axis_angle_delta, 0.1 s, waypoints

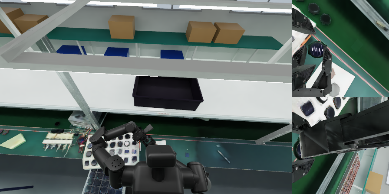R 364 70 122, 75 52 -41, 63 -75 20, 56. L 351 77 176, 31 -23 -92, -75 -65 -9, 73. Camera -75 75 1310, 63 1 -78, 5 -100 2

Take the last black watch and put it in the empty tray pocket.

right position: 0.0 0.1 0.1; rotation: -0.92 -0.29 -0.28 0.4; gripper: 4.2
left position: 0.5 -0.4 -2.0; rotation: 0.61 0.72 -0.35 0.1; gripper: 7.4
